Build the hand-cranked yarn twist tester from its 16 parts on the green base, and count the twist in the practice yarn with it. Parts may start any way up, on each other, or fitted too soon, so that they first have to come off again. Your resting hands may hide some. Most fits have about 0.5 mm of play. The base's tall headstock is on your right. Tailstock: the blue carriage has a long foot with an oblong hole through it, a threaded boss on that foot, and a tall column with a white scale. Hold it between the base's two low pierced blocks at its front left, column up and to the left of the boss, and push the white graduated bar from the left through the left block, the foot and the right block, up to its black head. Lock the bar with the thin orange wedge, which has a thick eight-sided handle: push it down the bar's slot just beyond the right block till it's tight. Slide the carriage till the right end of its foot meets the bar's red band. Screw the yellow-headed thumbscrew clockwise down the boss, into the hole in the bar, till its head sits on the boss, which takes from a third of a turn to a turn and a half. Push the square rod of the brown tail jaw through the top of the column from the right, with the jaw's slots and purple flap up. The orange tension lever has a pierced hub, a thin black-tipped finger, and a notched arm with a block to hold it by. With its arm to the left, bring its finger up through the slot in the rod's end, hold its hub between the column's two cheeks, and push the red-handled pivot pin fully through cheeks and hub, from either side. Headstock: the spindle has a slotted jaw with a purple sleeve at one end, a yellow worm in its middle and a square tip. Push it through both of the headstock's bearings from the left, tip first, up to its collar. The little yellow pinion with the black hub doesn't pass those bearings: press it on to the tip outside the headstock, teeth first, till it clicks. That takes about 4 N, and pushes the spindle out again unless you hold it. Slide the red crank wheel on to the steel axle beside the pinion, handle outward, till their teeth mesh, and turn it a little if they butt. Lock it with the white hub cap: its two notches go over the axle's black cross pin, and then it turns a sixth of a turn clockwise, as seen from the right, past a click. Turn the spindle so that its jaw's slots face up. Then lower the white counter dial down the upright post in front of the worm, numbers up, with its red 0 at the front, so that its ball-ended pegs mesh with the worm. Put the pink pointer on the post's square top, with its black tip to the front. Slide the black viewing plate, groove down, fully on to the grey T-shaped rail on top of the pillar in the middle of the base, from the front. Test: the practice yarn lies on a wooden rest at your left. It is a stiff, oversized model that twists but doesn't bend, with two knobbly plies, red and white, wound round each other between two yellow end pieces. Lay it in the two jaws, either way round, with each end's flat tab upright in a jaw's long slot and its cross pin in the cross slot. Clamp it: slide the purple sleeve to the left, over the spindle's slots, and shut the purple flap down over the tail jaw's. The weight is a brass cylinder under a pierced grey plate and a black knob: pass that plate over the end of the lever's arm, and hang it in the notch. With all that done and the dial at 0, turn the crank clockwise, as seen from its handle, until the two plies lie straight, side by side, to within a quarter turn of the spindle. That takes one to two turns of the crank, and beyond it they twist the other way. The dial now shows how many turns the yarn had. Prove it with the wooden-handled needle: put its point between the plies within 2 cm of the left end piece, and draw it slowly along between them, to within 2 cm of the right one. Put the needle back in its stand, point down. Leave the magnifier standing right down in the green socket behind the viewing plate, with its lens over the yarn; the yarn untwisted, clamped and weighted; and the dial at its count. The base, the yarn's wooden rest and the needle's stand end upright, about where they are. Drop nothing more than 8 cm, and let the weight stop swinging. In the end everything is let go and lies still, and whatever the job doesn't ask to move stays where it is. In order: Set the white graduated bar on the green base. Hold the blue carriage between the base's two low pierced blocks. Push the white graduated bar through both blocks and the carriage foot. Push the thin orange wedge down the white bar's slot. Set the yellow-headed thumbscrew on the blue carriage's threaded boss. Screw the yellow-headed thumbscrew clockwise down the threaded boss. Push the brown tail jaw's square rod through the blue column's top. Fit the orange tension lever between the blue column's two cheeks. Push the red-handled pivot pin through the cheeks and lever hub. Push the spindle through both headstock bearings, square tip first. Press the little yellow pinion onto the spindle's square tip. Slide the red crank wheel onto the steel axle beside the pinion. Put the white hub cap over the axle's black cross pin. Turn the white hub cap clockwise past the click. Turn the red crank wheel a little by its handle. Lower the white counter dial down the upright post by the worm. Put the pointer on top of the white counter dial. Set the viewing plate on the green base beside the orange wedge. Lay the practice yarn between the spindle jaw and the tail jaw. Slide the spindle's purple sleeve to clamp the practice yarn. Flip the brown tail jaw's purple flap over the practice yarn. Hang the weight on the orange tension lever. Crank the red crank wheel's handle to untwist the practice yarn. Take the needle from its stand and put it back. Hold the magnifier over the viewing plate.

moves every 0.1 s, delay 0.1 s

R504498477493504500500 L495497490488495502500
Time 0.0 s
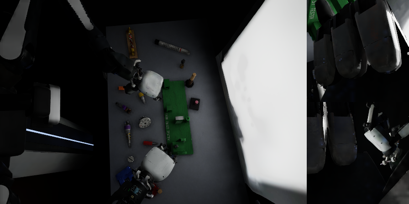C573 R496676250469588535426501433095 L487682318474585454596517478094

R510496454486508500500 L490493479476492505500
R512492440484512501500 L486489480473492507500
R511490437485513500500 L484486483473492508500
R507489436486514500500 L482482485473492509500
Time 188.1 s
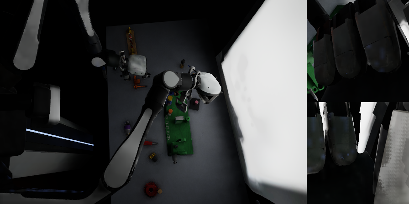C573 R541672313495597524401499485032 L477709350505587450600498508053

L499507498
L499505498
L499502499
hold
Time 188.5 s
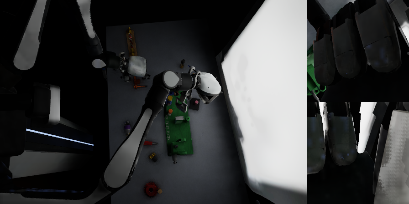C573 R541672313495597524401499485032 L476711349505587450600499507053

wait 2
L500503500
L500505499
L499507498
L499507498
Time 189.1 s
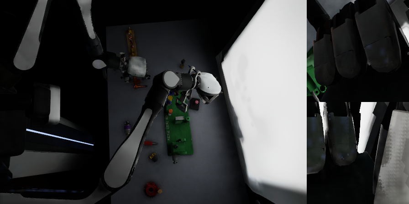C573 R541672313495597524401499485032 L477712349505587450600498508053

L500504499
L500500500500500500500
hold
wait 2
L500500500500500500460
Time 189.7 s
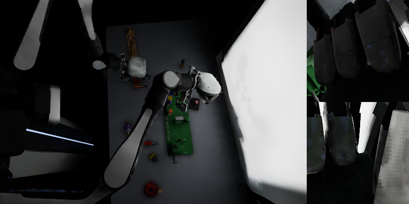C573 R541672313495597524401499485032 L477712349506587451600497508053

L500500500500500500460
L500500500500500500461
L500500500500500500477
L500500500500500500477
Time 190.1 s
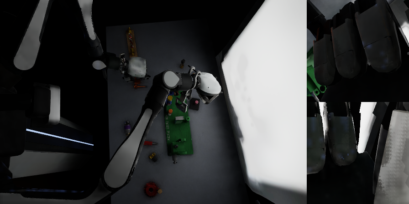C573 R541672313495597524401499485032 L477712349506587451600497508027

L500500500500500500478
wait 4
L500486500
L500473500
L510453499500498497490
L519439499500496494490
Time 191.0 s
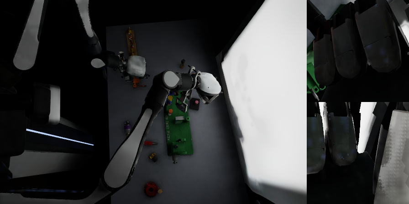C573 R541672313495597524401499485032 L476707349505587450600499508027

L510453509508502502490
L495473520516508511490
L485491522517513517490
L483499518516517518490
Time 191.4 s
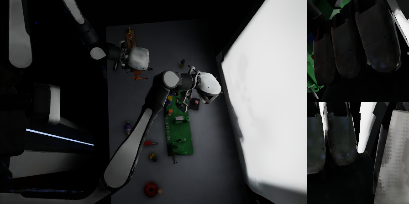C573 R541672313495597524401499485032 L478693354495594466600506501027

L486504515515520517490
L489505513513522516490
L494505510511525514490
L498506506509526512490
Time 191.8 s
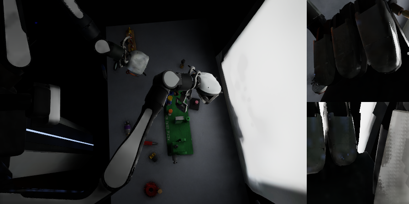C573 R541672313495597524401499485032 L472694360466594496591532474027

L503506502506528510490
L506507499504529508490
L509507493502531505490
L512507491502532504490
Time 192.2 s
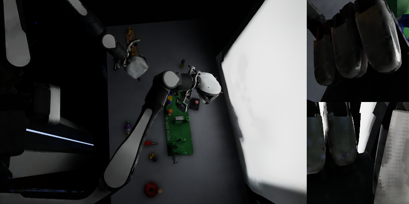C573 R541672313495597524401499485032 L473696362459588522569546445027

L517506486500532500490
L520505482498532498490
L519503475494529496490
L520500473493530493490
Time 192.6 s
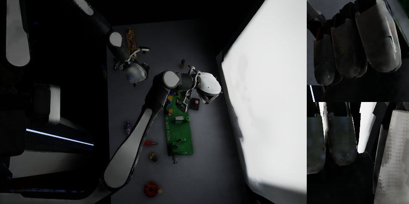C573 R541672313495597524401499485032 L481697357476588540537547420026

L520496470491528491490
L522493468490527489490
L522489467489525486490
L521485466488524484491
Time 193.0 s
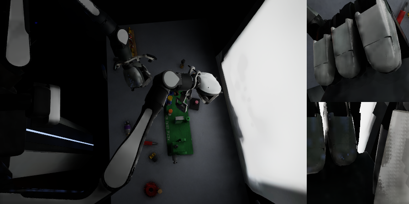C573 R541672313495597524401499485032 L490694345508593535506534406005

L518481466488522483500
L518478467488522481500
L500500500500500500500
L500500500500500500500
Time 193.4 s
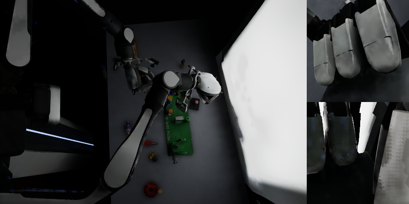C573 R541672313495597524401499485032 L497687333536592515486522403000

L504493496500505493500
L502495494497503498500
hold
hold
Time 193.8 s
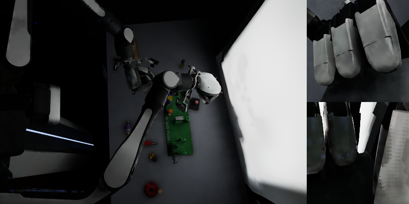C573 R541672313495597524401499485032 L498686333539591515484522404000

hold
hold
R491500475501501501540 L497489516500500500540
R482500451501501502540 L495477533500500500540
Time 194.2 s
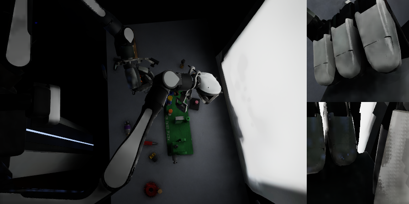C573 R540671313495597525401499484037 L497686333539591514484522404002

R479501431500502504540 L496469547501499500540
R483501419500505505536 L498467552502498499539
R485500418500505505527 L497467550502499499529
R484499420501505505517 L496467548502499499519
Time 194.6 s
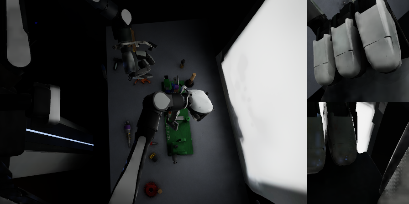C573 R530672294489596526402493484077 L495676347538591513483521404042

R482499422501505505510 L498479531501499499512
R481499422501505505507 L500491515501499500508
R481499422501505505506 L500499503501500500506
R481499422501505506505 L499500500500500500505
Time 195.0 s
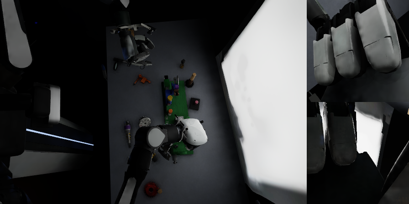C573 R521672269482594528402485487087 L495669358539591515485523404053

R481499422501506506500
R481498423502506505500
R480498423502506504500
R479499423502507504500
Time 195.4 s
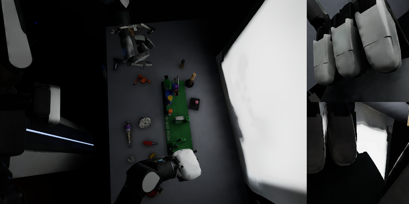C573 R511672242473591531404475488088 L495669358539591515485522404054

R479499422501507504500
R479499423501507504500
R479498423501507503500
R478498423500507502500
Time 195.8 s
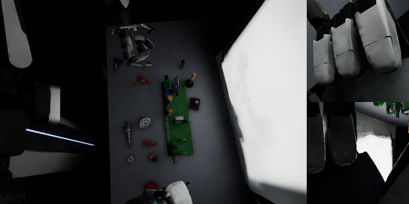C573 R503673220467588533406469490088 L494669358539591515485522404055

R487498446499507500500
R496498470499506499500
R500498490
R501499498
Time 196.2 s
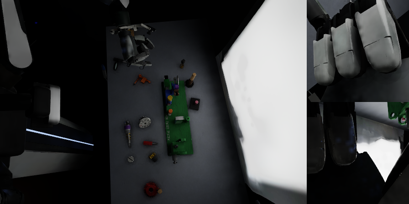C573 R499672204468588534406467495088 L494669358539591515485522404055

hold
hold
R498500526501496499461 L499482512
R497501553503492498461 L497465524
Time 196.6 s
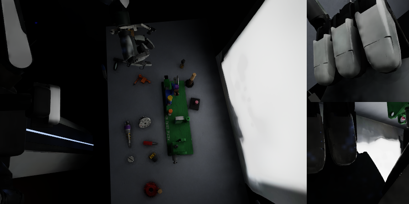C573 R499672204468589534405468495084 L494669358538591514484522404055

R494504574505486498473 L498452535
R493506581505482497489 L500449539502499498500
R492509579505480497500 L500467525
R491511578506479498500 L504483511501500495500
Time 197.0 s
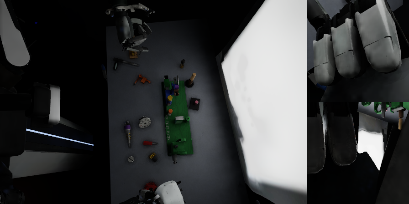C573 R499673231468588535406475478054 L492652370538591514484522404055

R490515577506479498500 L502496502
R490517576506478497500
R488520576505477498500
R487521576506478498500
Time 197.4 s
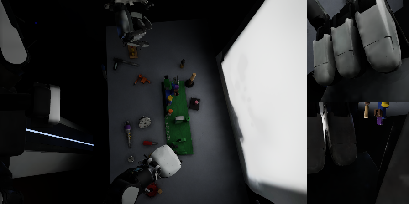C573 R498677254466588533412483456054 L492651370539591515484522404055

R489523575506479498500
R488526574505479499500
R488528573505480499500
R488529573505481498500
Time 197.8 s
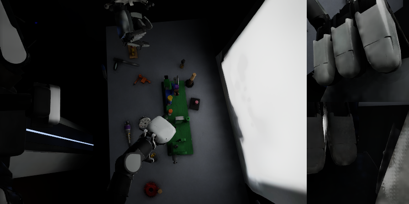C573 R496684279463588531425491434054 L492651370539591515484522404055

R487531572504483499500
R487533572504484499500
R487534573504486500500
R486535571503488500500
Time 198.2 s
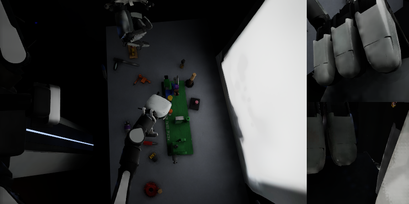C573 R496694304462588529440500420054 L492651370539591515484522404055

R488523547501493501500
R488511524500497502500
R494503508
R500501502
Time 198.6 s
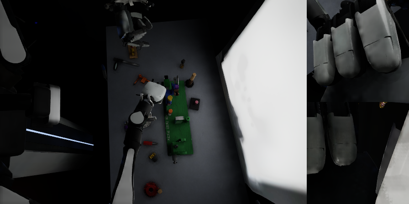C573 R491701319457586527447500415054 L492651370539591515484522404055

R503501499
R502501499
hold
hold
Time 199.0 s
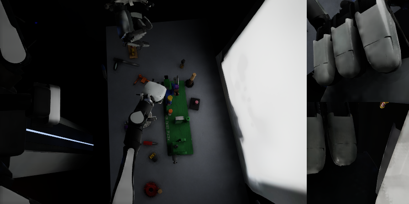C573 R492702319458587527446500416053 L492651370539591515484522404055

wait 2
R498489518500500500491
R496477535500500499491
R494475548502498499493
R491479551503497499500
R490487545
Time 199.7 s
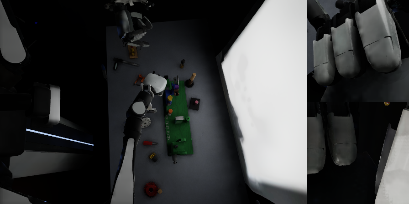C573 R492696331459587527446500416046 L492651370539591515484522404055

R490501541
R490512539
R490516535
R487521525
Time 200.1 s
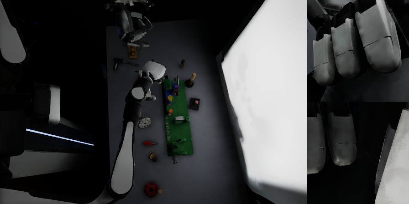C573 R491697342460587527445501416046 L492651370539591515484522404055

R487521516
R489521509
R492518506
R494514504
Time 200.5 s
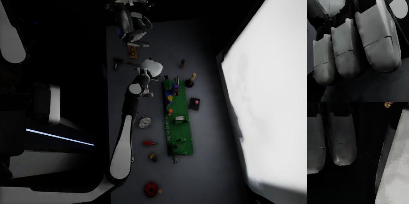C573 R489704347459587527446501416046 L492651370539591515484522404055

R495508503
R495506503
R496506503
R496508503
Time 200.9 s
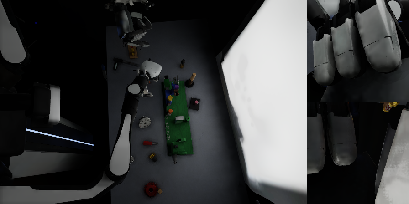C573 R488708348459587527446501416046 L492651370539591515484522404055

R495508502
R495508502
R496506502
R497503502
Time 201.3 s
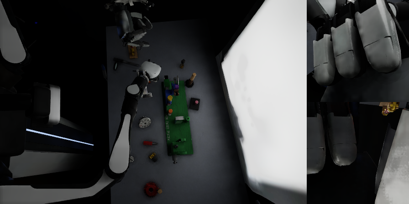C573 R487710348459587527446501416046 L492651370539591515484522404055

R498501501
R498500501
R498500501
R498500501
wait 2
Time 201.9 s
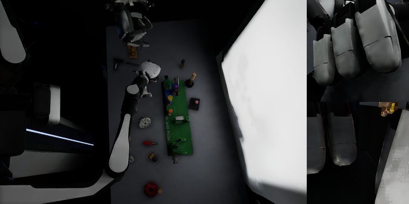C573 R487711349459587527446501416046 L492651370539591515484522404055

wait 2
R500502500
R500504500
R500506500
R500506500
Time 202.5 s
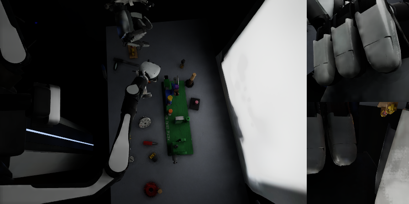C573 R486712349459587527446501416046 L492651370539591515484522404055

R500506500
R500500500
R500500500
hold
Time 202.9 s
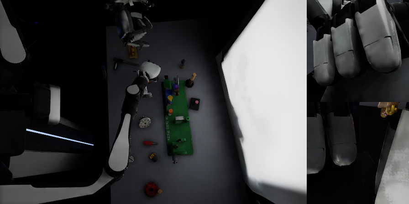C573 R487712349459587527447501415046 L492651370539591515484522404055

hold
hold
R501501500501500499489
R500501500501500499489
R499503499500500501491
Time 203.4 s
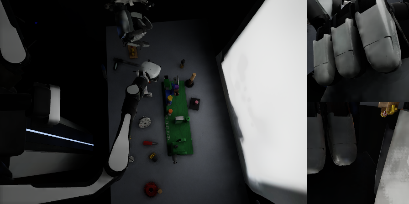C573 R487712349459587528447502415040 L492651370539591515484522404055

R499503500
R500502500
R500502499
R499502500500500499467
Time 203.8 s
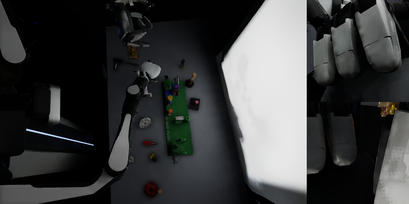C573 R487712349458586528447501415035 L492651370539591515484522404055

R499502500500500499467
R499501500500500500476
R499502499500500500476
R500501499500500500476
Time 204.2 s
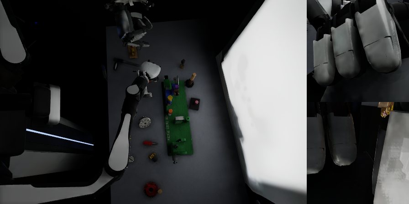C573 R487713350459587528447502415028 L492651370539591515484522404055

hold
hold
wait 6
R499486498499500499490 L500500500500500500537
R499471495 L500500500500500500537
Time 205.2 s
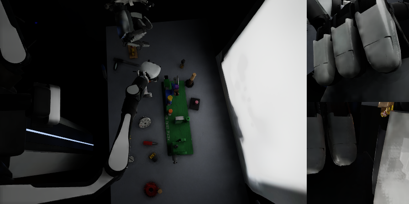C573 R487712349459587527447501416028 L492651370539591515484522404059

R501468490497498486490 L500500500500500500528
R506469486494496473490 L500500500500500500516
R502476482492497470490 L500500500500500500510
R497482481491497471490 L500500500500500500506
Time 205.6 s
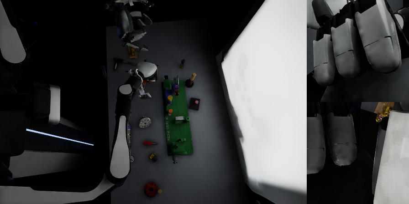C573 R487705343481596518450506413028 L492651370539591515484522404086

R494488480491497472490 L513513481497502505505
R494491480491497473490 L526526462495505510500
R494494479490497473490 L541530448496508509500
R494495479490497473490 L544533447500507512500
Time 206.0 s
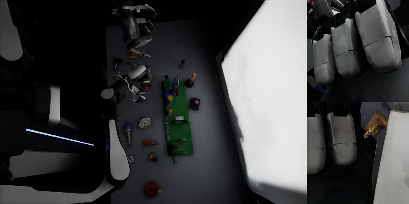C573 R488701335523597503459512410028 L497658363529595511481518403089

R492498480490497473490 L546529447504506511500
R492500480490497473490 L547524445505506510500
R492503479490497473490 L546518441506505509500
R494505478490497474490 L545514438508504509500
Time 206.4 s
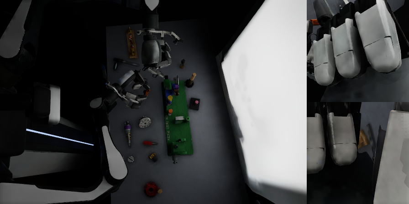C573 R488698326562578492470514406028 L513669346512598516473519406089

R496510477490498475490 L540518437511503509500
R499514474490498475490 L536523436513502510500
R500513482494500486490 L521516456508502506500
R501510491497501497490 L509506476502503501500
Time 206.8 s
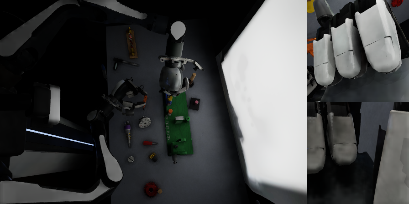C573 R486700318585551488479511403028 L527676325499595531470529409089

R502500501 L501500495
R503492505 L501500505
R502493504 L501500503
R503494504 L500500502
